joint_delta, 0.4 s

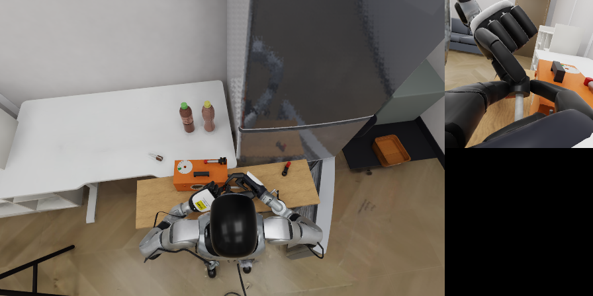R joints 3 -52 52 9 20 -47 -3, 213 1 130, -17 99 4, 97 16 16, 25, tips -19 102 187, -19 141 195, -18 101 111, -37 101 107, -57 105 101. L joints 11 47 -40 1 96 9 78, 213 8 133, 55 -73 -41, -15 -57 81, 25, tips 10 100 190, 12 141 194, 12 102 112, 31 108 109, 50 113 101. Camera -112 24 1120, 46 -1 -89, -3 -100 -1

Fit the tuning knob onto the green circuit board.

R500501500501500500501518t500497502i499506502m500500500r500500500 L502502501496500500499475m500500500r500500500
